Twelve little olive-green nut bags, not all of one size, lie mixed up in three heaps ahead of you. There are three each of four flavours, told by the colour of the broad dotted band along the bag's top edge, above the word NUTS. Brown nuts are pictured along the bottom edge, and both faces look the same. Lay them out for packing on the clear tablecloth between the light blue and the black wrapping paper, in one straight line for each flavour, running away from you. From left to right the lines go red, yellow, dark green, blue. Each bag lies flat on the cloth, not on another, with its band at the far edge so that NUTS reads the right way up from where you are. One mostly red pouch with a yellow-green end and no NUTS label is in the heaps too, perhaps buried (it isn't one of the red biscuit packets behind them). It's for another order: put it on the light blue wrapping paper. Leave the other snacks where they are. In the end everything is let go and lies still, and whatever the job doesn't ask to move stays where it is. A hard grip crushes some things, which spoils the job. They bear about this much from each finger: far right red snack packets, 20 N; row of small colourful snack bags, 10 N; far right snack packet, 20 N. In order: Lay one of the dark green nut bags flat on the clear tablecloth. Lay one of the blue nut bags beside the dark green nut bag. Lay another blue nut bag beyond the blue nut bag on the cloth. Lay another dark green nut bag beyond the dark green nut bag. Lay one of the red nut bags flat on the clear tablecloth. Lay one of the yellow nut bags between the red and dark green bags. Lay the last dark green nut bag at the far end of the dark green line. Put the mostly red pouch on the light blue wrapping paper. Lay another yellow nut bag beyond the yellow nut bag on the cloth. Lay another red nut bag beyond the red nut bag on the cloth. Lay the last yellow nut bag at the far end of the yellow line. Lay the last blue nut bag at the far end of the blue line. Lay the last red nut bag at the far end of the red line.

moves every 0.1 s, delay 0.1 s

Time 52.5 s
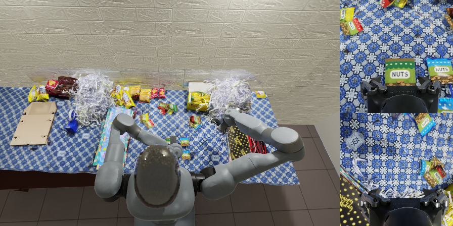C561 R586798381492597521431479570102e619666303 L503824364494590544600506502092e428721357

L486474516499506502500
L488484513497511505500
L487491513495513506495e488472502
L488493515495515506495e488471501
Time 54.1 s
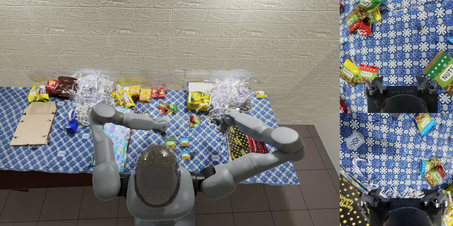C561 R586798381492597521431479570102e619666303 L482816386494597524561522424082e410692356

L481495522497517505500
L479497522497516505500
L482499517495516504500e522477497
L483498519496517504500e521481497
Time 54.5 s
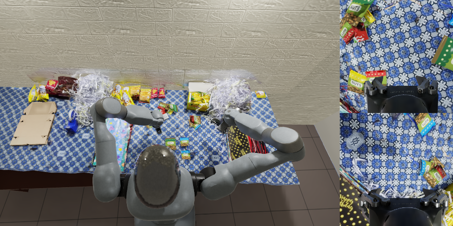C561 R586798381492597521431479570102e619666303 L476816392494598518539519410082e420675355

L484497519497517504500
L486498516496516503500
L488498516495516502500
L488498516496517502500
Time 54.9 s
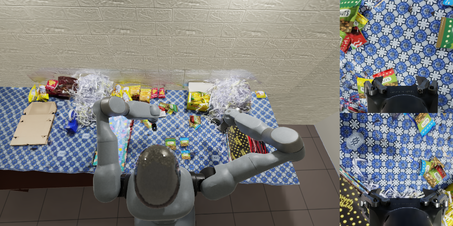C561 R586798381492597521431479570102e619666303 L470816397494599513513514402082e426671354

L489498515496517502500
L490498513496517502500
L491498513496517501500e494507502
L491498511496517501500e486512503
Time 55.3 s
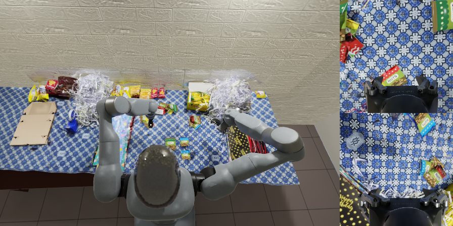C561 R586798381492597521431479570102e619666303 L466816402493599508487507401082e430670354

L495499509496516499500
L499499509495517499500
L495499509495517500500e490514503
L494499509496517500500e484517503
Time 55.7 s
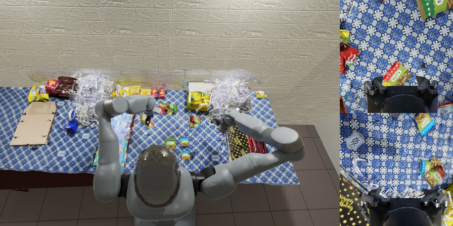C561 R586798381492597521431479570102e619666303 L463816404494600502462499408082e427674355

L498499507496516498500
L500499507496517498500
L498499507496517498500e491515502
L495500506496517499500e488518502
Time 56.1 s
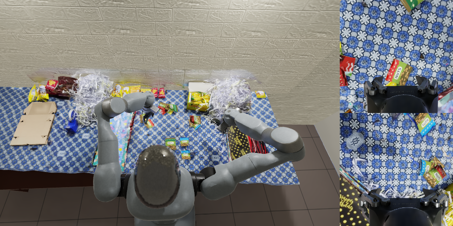C561 R586798381492597521431479570102e619666303 L460815407494600497439494421082e424679357

L501499504497509498500
L503498504497510498500
L500499504496515497500
L498500505497515497500e492516501
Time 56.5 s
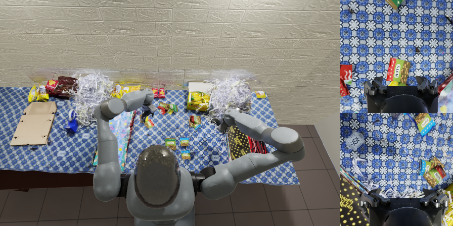C561 R586798381492597521431479570102e619666303 L459815408495600492425491435082e421684357

L497499506497512498500e489517501
L502499503498506498500
L504499503
L503499501
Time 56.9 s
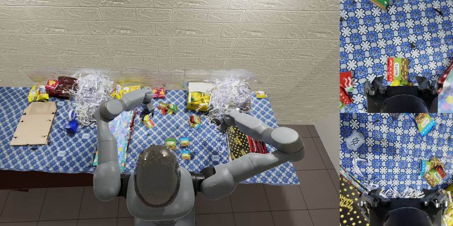C561 R586798381492597521431479570102e619666303 L457816409496599489416490446082e419689358

L503499501
L503499501
L502499500
hold
hold
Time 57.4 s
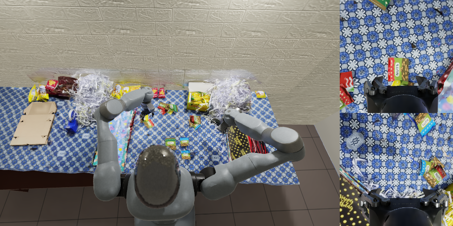C561 R586798381492597521431479570102e619666303 L458815409496599489416491446082e420689358

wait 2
L501511499499500502500
L501523498497500504500
L500530496496500505500
L497529497497500505500e509537503
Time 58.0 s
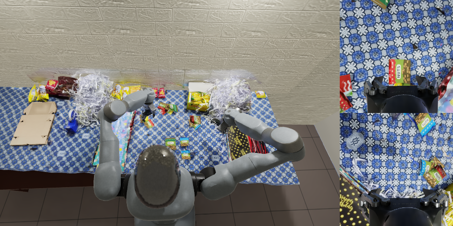C561 R586798381492597521431479570102e619666303 L459821408493599487416487447082e423694359

L496524499498500503495e500532500
L500521497499499500495
L497514499500499500495
L499511499500499500495
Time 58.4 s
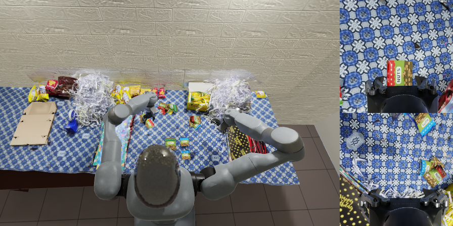C561 R586798381492597521431479570102e619666303 L458830407489598485417483447078e425704359

L499507499500500500495
L499504499500500500495e493509498
L498501499500500500495e493508498
L500502497499499500495
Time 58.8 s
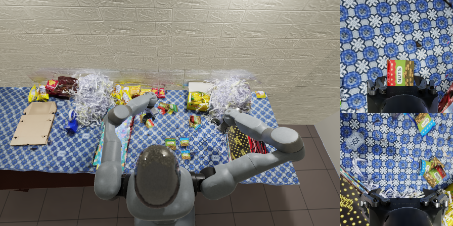C561 R586798381492597521431479570102e619666303 L458832408489598486417483447072e424707359

L500501498500500500495
L500501499500500500495
L498500499500500500495
L498500500500500501495
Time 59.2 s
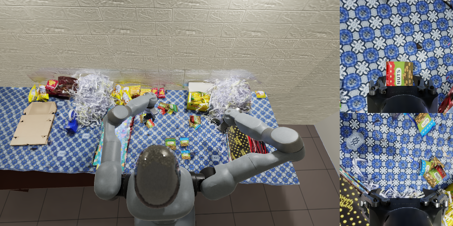C561 R586798381492597521431479570102e619666303 L458832407490598485417484447067e424707359

L499500500500500500495
L500500501500500500495
L500500500500500500508
hold
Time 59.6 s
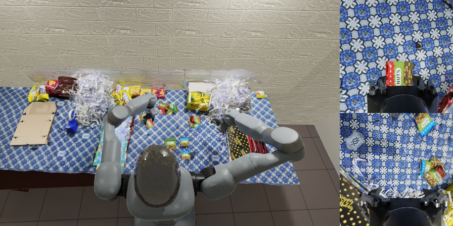C561 R586798381492597521431479570102e619666303 L458832407489598485417483447065e424707359

hold
hold
L501494501
L501487502
L501477503
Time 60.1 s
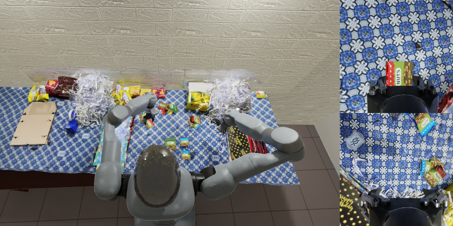C561 R586798381492597521431479570102e619666303 L458831407489598485417483447065e423707359

L501472502
L501470501e487486498
L501470500e487487498
L501482499
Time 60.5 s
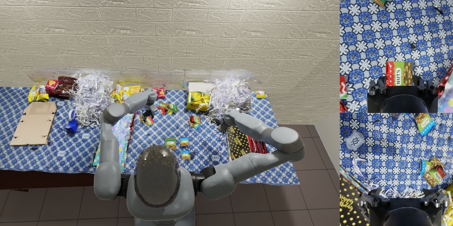C561 R586798381492597521431479570102e619666303 L458820408489598485417483447065e420701359

L502494500
hold
hold
hold
